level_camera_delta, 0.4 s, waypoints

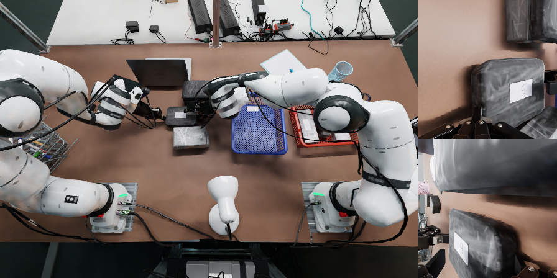R -127 892 448, -82 57 1, 57 82 0, 89. L -270 891 427, 63 77 -2, 77 -63 -2, 0. Camera 933, -2 95 32, 100 2 0

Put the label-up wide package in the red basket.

R496465499499500500500 L517509509499497499501
